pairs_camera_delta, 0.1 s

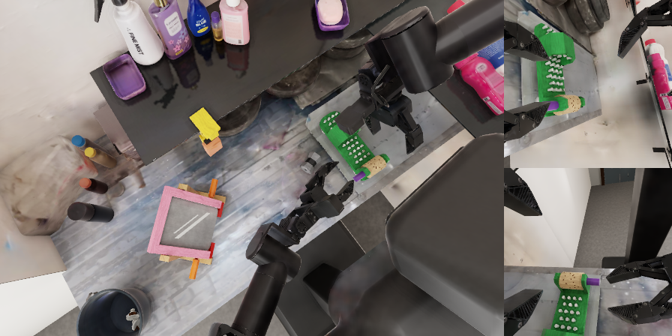R 369 -61 754, 44 57 69, -46 -52 72, 103. L 273 15 871, 67 -57 47, 64 77 3, 66. Camera 950, 0 -22 -98

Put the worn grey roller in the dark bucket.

R: rotation rx=+0.1 ry=+0.0 rz=+0.1 | L: position x=-23 y=-52 z=+2 rotation rx=-3.7 ry=+0.0 rz=-7.6 grip=+1
